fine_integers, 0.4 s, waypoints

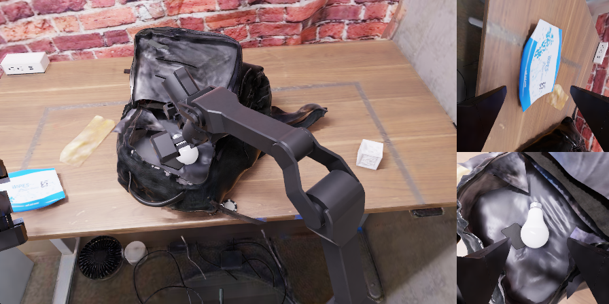R 435 28 142, 50 23 -84, 42 -91 0, 75. L 347 440 88, 64 16 -75, 72 21 66, 86. Camera -120 -25 739, 65 -4 -76, -9 -100 -2
43482,2829,14228,-28317,-6290,-8448,7491,34729,44045,8753,15632,20607,7639,8600

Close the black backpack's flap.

42450,2429,16299,-28336,-6221,-8463,7287,34734,44047,8757,15633,20593,7656,8600
